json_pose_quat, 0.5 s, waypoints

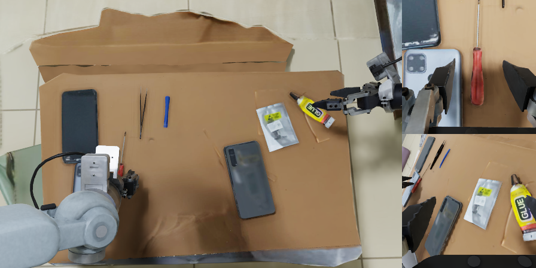R 529 -287 104, 29 79 -54, 44 -61 -66, 92. L 455 140 39, 49 -9 -87, -19 -98 -1, 50. Camera 118 16 1211, 32 -4 -95, -14 -99 0
{"right": {"position": [0.529, -0.287, 0.104], "rotation": [0.421, -0.865, -0.140, -0.233], "gripper": 0.092}, "left": {"position": [0.455, 0.140, 0.039], "rotation": [0.022, 0.962, -0.094, 0.256], "gripper": 0.050}}

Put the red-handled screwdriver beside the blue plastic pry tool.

{"right": {"rotation": [0.422, -0.865, -0.139, -0.234]}, "left": {"position": [0.449, 0.139, 0.015], "rotation": [0.026, 0.960, -0.093, 0.261], "gripper": 0.023}}
